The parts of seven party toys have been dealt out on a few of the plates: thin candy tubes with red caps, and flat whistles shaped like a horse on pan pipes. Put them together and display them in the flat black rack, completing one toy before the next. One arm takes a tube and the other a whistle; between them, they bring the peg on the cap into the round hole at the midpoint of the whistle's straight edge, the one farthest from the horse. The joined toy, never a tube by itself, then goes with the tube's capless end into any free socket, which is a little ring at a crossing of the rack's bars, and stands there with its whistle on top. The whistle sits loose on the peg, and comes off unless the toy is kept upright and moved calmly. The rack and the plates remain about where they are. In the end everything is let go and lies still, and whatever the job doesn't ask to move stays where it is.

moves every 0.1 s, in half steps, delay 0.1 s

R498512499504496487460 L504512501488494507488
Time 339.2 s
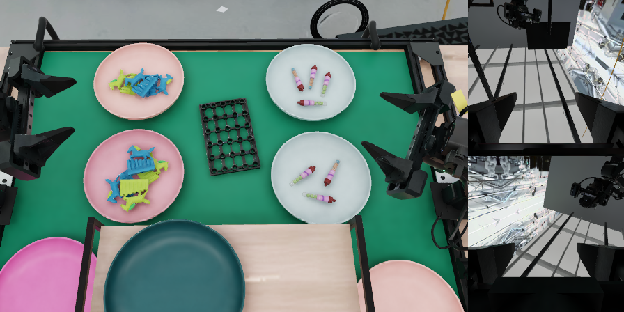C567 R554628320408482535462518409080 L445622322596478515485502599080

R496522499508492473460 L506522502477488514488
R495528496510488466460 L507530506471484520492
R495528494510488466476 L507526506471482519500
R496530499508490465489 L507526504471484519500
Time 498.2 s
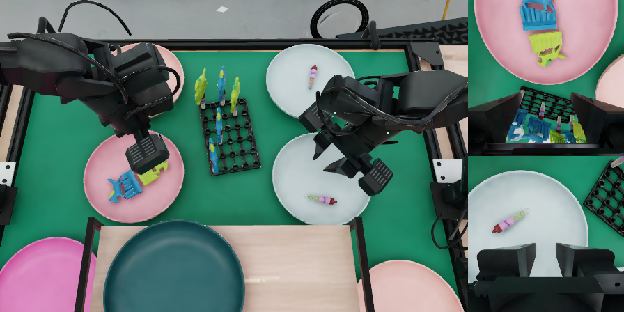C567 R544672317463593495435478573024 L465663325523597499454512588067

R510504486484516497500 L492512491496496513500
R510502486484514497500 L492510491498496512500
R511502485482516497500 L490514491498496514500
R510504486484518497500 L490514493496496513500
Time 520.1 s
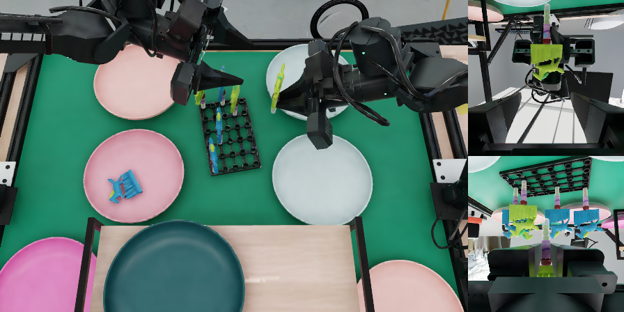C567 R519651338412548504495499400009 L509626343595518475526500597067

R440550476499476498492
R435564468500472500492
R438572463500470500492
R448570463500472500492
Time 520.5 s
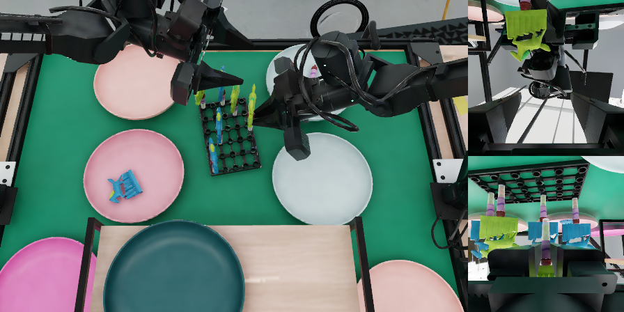C567 R507664332414549488514499401009 L509626343595518475526500597067

R460560467500478500492
R477542480498486499492
R490518491498494499492
R498504499
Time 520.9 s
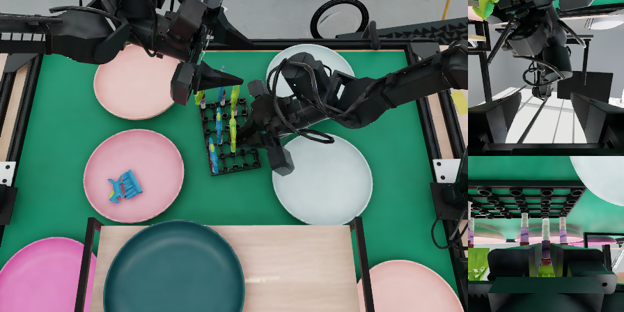C567 R502672328416549477524497403009 L509626343595518475526500597067

hold
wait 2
R500508500
R499514502501500502492
R500516500
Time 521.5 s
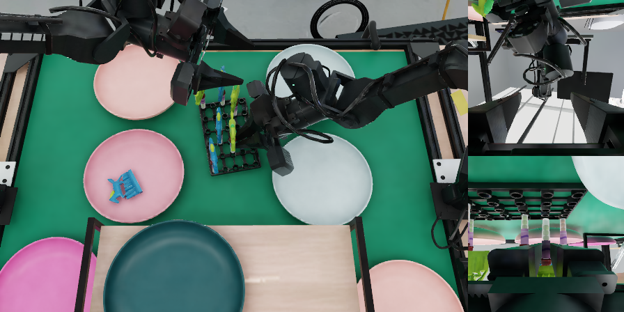C567 R502674328415548478524498403009 L509626343595518475526500597067

R502514501
R501510502
R501508502
R498504499
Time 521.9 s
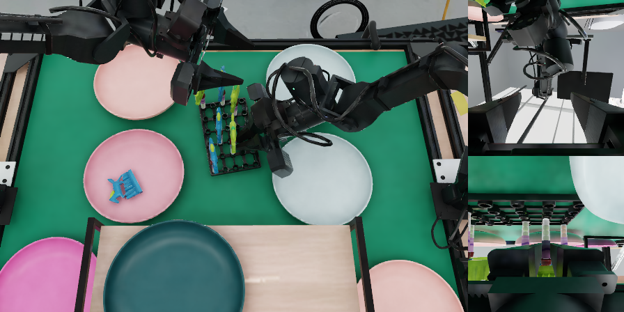C567 R502676328415548478524498403009 L509626343595518475526500597067

R497502497
R497502495
R500502494
R506504495
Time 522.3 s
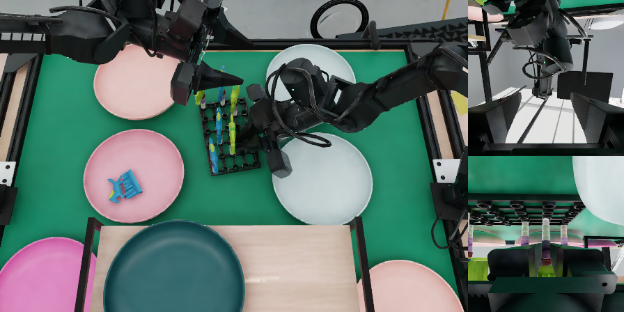C567 R501676327415548478525499403009 L509626343595518475526500597067

R507504498
R506504502
R505504506
R501502504
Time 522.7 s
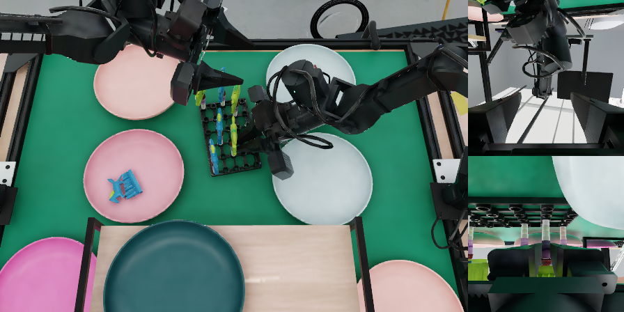C567 R502676328415548478524498403009 L509626343595518475526500597067

R497502503
R496504499
R497504497
R499506498
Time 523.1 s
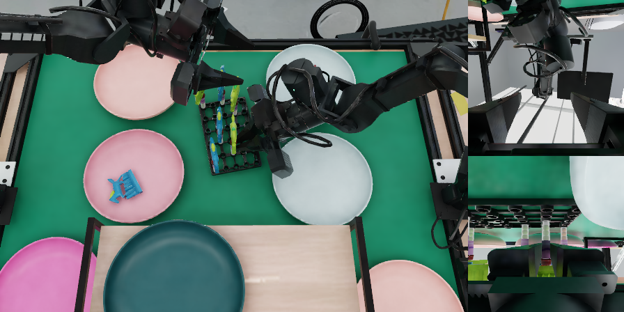C567 R502677328415548478524498403009 L509626343595518475526500597067

R501508498
R500506500
R500504500
hold
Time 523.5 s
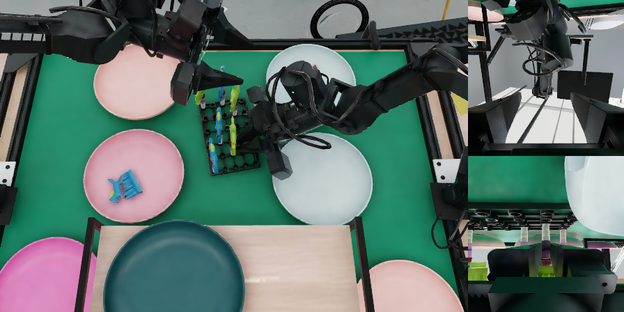C567 R502677328415548478524499403009 L509626343595518475526500597067

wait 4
R500500500500500500516
R501502498500500500516
R501500498500500500513
hold
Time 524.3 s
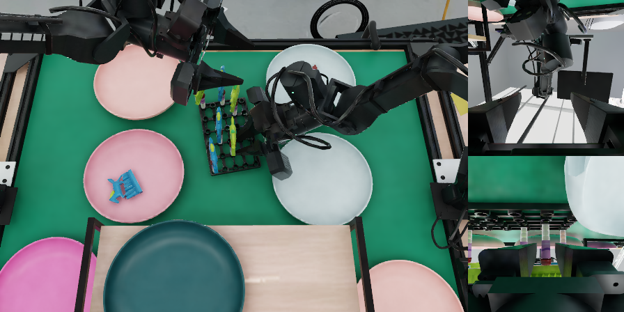C567 R502678327415548478524499403024 L509626343595518475526500597067

hold
hold
hold
R509496505
R515490505
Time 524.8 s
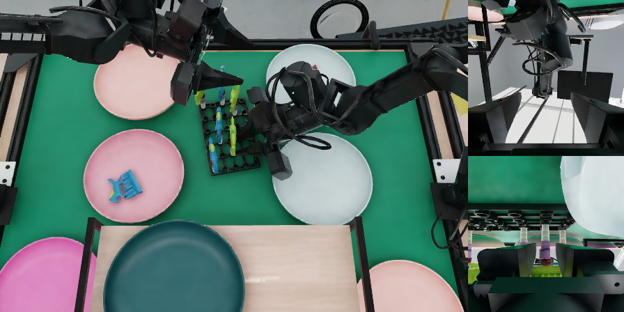C567 R502677327415548478524499403024 L509626343595518475526500597067

R519490506
R516492503
R516492503
R513492504
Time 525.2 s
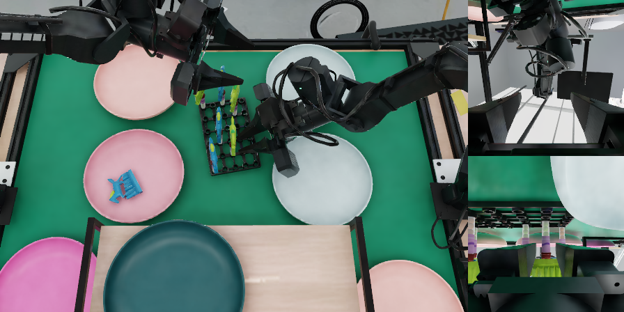C567 R506675328415548478524498403024 L509626343595518475526500597067

R508496502
R512492502
R520486504
R525484506
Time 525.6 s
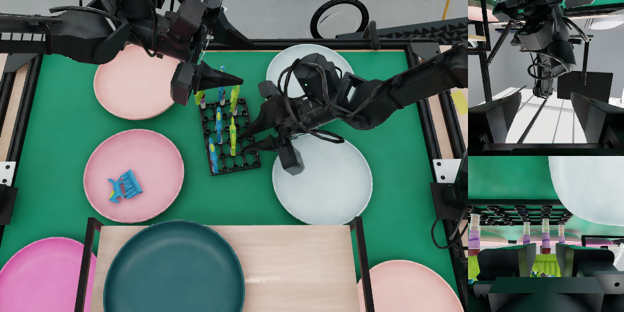C567 R508673329415548478524498403024 L509626343595518475526500597067

R524486505
R516490503
R510494501
R504498501
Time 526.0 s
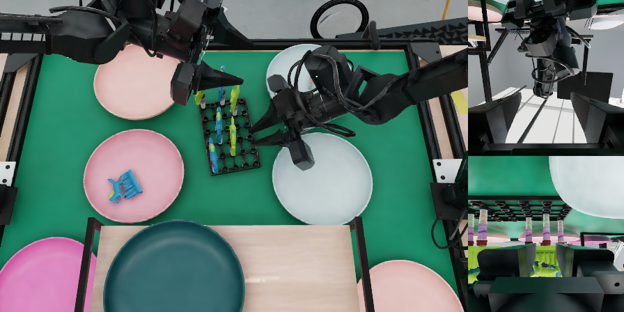C567 R512671330415548478524498403024 L509626343595518475526500597067

R502500501
hold
hold
R506500508495506494500 L491506495508508502500
R512502516488512490500 L482514490516516503500
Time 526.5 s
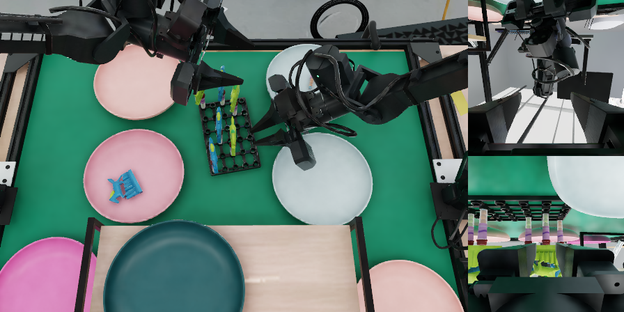C567 R512671330415548478523498403024 L509626343595519474527499596067

R513502521487514488500 L479518487520520502500
R513502521487516488500 L479516487520518502500
R513500519485516487500 L479518485518518503500
R513500521485516489500 L479516485518520503500
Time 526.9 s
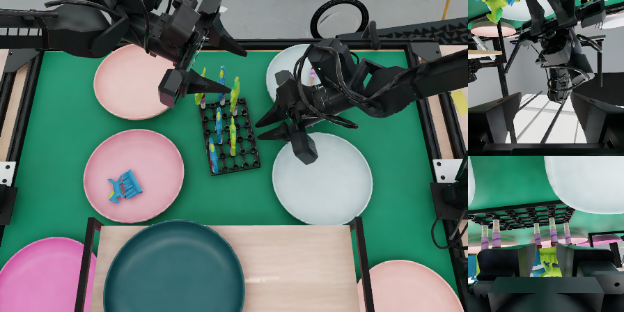C567 R515671334418554483512486402024 L504630341590525464540487591067

R513500521485514489500 L479516485518520503500
R513500519487514488500 L479516487520520504500
R513500519487516488500 L479518485518520503500
R513500521487516488500 L479518487518518501500
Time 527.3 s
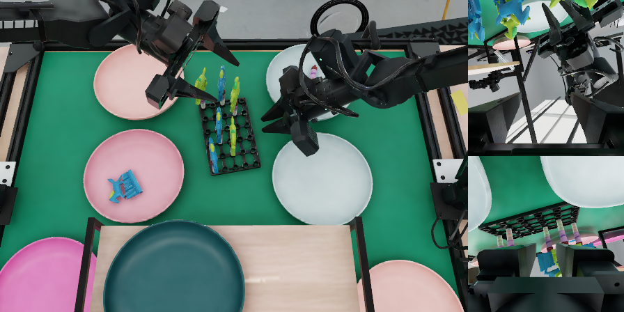C567 R518671338421559486500476403024 L500632338584531455553476582067

R515500521485516489500 L479518487518518501500
R515498521486514490500 L479518487518518503500
R515500519487514488500 L477518487518520503500
R513500519485516487500 L477516487518520503500
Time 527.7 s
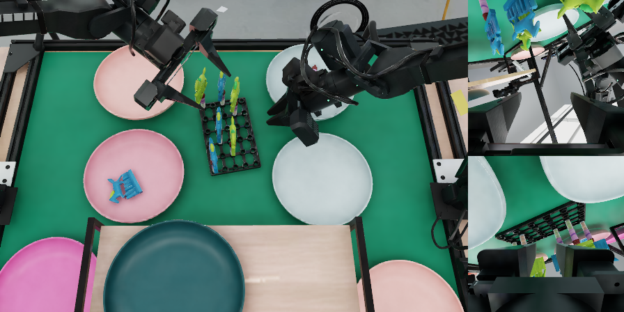C567 R520671342424564488488467406024 L496636335577538449563468571067

R513502519485516487500 L479518487518520503500
R513500521486516490500 L479518487518520503500
R515500519485516487500 L479518487518520503500
R513500519485514487500 L478518489520518502500
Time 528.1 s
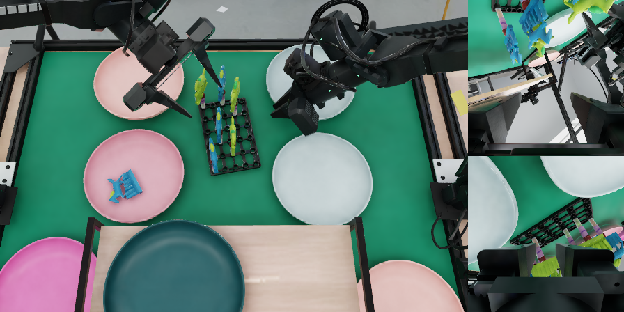C567 R523671346428569489475460412024 L491639332568546444573462557067

R513500519485514487500 L479518487520518502500
R515502519487516488500 L477518487518520503500
R515502519487516488500 L477518487518520503500
R515502519485516489500 L478518489518520503500
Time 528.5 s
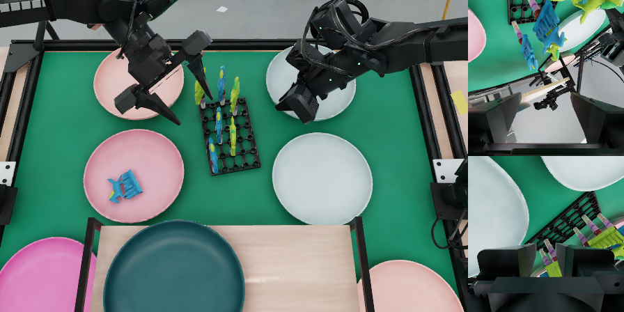C567 R526671350433574490462454420024 L486642330560555441580456541067

R515500519485516489500 L478516489518520501500
R513500519485516487500 L479516487518520501500
R513500519485514487500 L478518489518518501500
R515500519487514488500 L479518487518520503500
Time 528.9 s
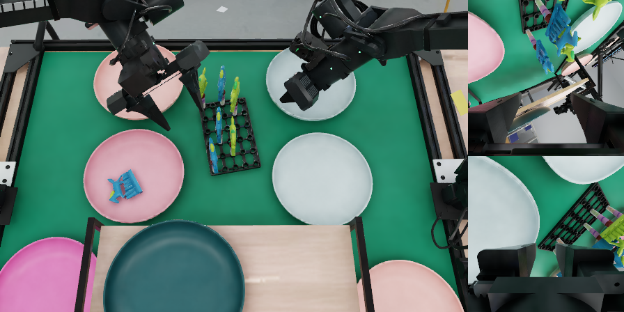C567 R529671354439578489450450429024 L482646327551563441585453524067

R515502519487516488500 L476518489518518503500
R513500521486516490500 L479516487518520501500
R513500519485516489500 L476520489520520504500
R515502519485514487500 L476518489518518503500
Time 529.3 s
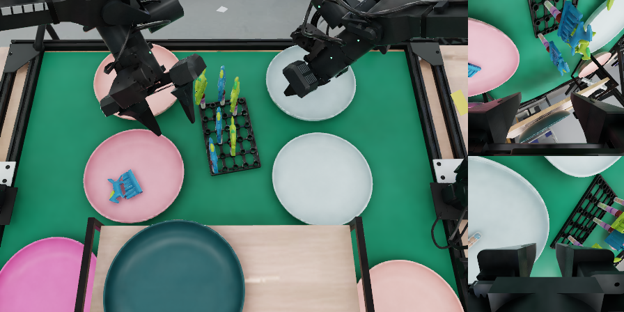C567 R532671358443582488439448440024 L478649325542571443588453506067

R515502519485516487500 L478518489518518503500
R513500519485516487500 L479518487518520503500
R513500519487516488500 L478518489518520503500
R513500519487514488500 L478516489518520503500
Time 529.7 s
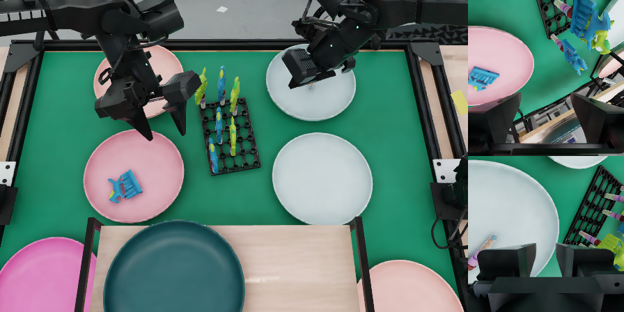C567 R535671361449585485428449453024 L473653322533578447588455488067

R515502519485514487500 L478518489518520503500
R515500519485516489500 L478518489518518501500
R516502517485516489500 L479518487518520501500
R515502519487516488500 L478518489518520503500
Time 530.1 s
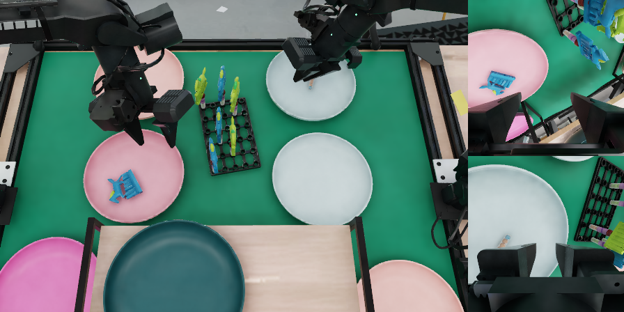C567 R537671365454587481420451466024 L469656320525585453586459471067

R514502517487514488500 L480518492518518503500
R513502519485516487500 L478520489518518503500
R513502519485516487500 L478518489518520501500
R514502517485516487500 L480518490518520501500
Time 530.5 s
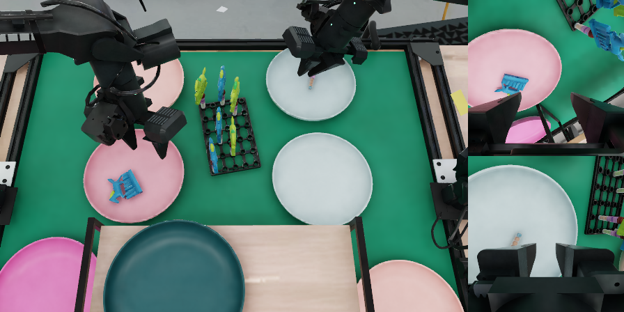C567 R540671369460589477413455479024 L464660318517590461582465455067

R516502517486516490500 L480518490518520501500
R515502519486516490500 L480520490518520503500
R513502519487514488500 L480518490518518503500
R514502517485514487500 L481518492518518501500
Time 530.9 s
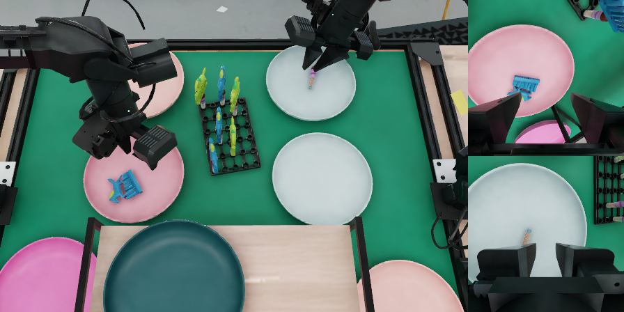C567 R543672372464589473408461493024 L460663316511595470575473440067

R512502516486514490500 L481518492516518501500
R512504516488514490500 L484516491514516502500
R509502513492510491500 L488512492512512502500
R508502509492508493500 L489512495510510501500
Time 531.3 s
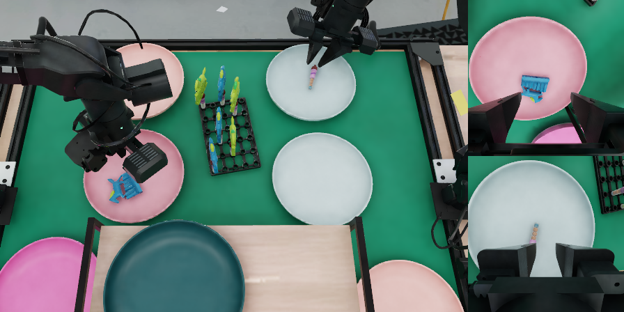C567 R546672375468589469405468504024 L457666314507598479568480429067

R508502509492508493500 L489512497510512501500
R507504511492510493500 L490512497510512501500
R508504509492508493500 L493510496510510501500
R506502508493506494500 L493510496510508501500
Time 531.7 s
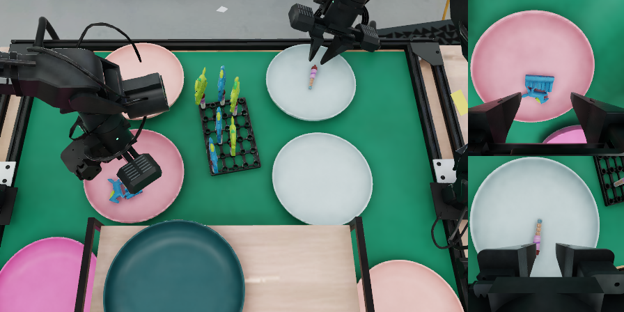C567 R547673378470589466405472511024 L455669313505599485562485423067

R506502508493506494500 L491508495508508502500
R505502506495506496500 L493510496506508502500
R505504504495506496500 L496508499506506500500
R503506503495506496500 L496508499506506500500
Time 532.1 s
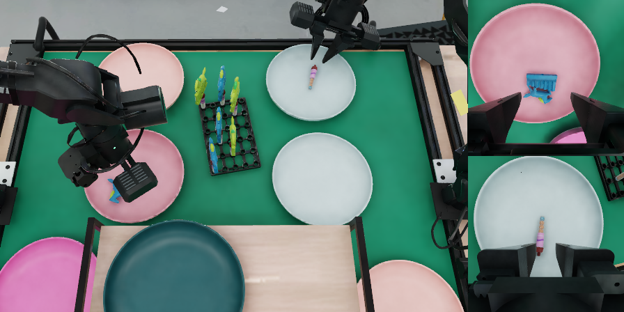C567 R548673379471589464404475515024 L454670312504599490559489420067

R503506503495506494500 L496506499506506500500
R501504504495504496500 L496508499506506502500
R503504505495504496500 L496508499506506502500
R503506505497504497500 L497508497506506500500
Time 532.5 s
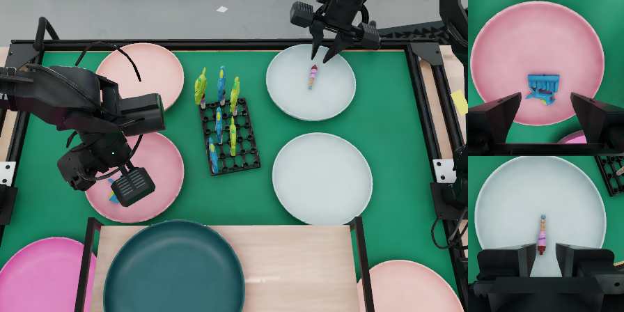C567 R549674380472588461404478520024 L453672312503600494556493417067

R501506502495504496500 L497508497506508500500
R503506503495506496500 L494508498506506500500
R503504503497504497500 L496506499504506501500
R502504501497504497500 L498506499504504501500
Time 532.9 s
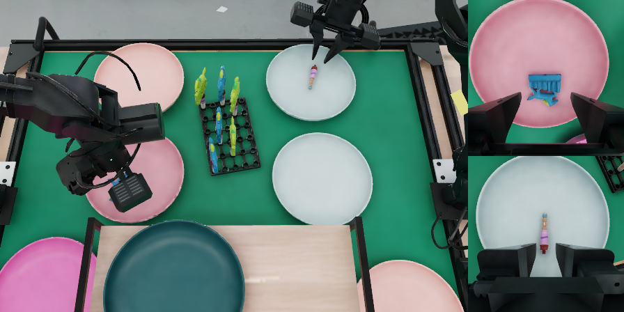C567 R549675380473588460405481524024 L452673312503600497552496415067

R499504498497504497500 L498508499504504501500
R500506500 L498504499
hold
hold
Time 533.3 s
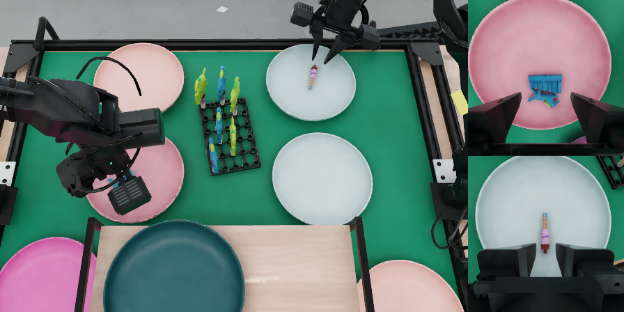C567 R549676380473587459405483526024 L452674311502600499550498414067

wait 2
R499508498 L500508500
R496512493 L502516501
R498514493 L502516501
R497512495 L502514501
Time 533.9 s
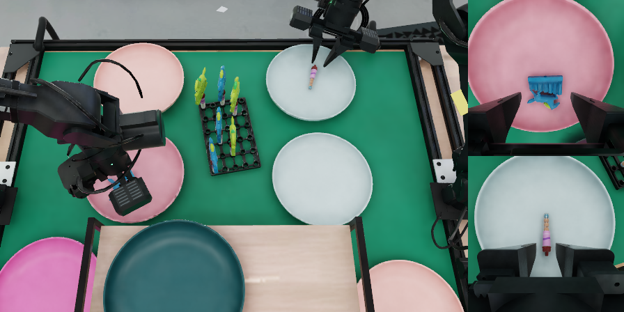C567 R549678379474587459405483525024 L452676312502600499550498413067

R497510495 L500512500502502501500
R498510493 L500512500
R497508497 L502512501
R497508497 L500512500
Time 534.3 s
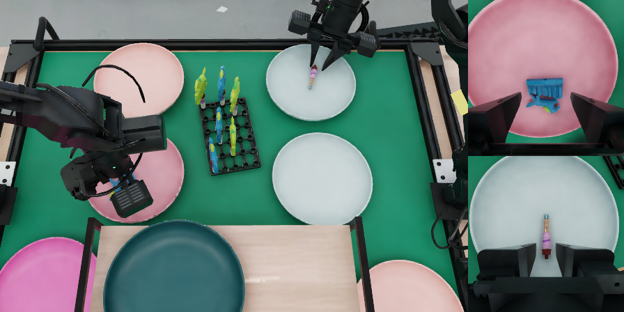C567 R548680378474587459405483525024 L452679311502600499549498413067

R497508497 L500510500
R499508496 L500508500
R497508495 L500508500
R497508497 L500510500
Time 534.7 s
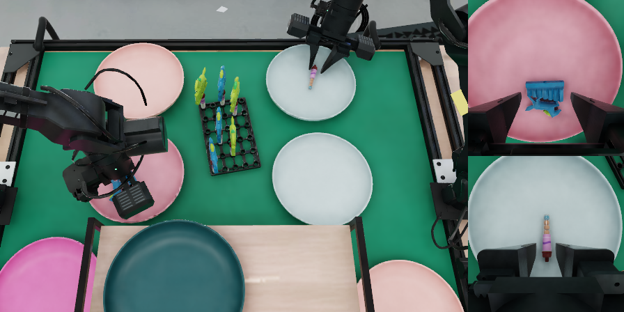C567 R548681377474587459405483525024 L452680311502600499549498413067

R498504499 L500508500
R499504498 L500508500
R499506496 L502508501
R499508496 L500510500
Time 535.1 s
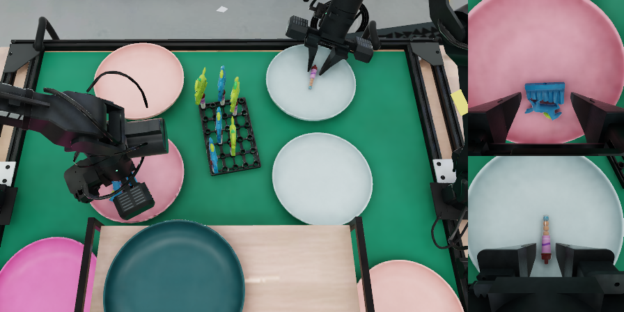C567 R548683377474587459405483525024 L452682311502600499549498413067

R497506497 L500508500
R497508497 L499510502
R497506497 L500506500
hold
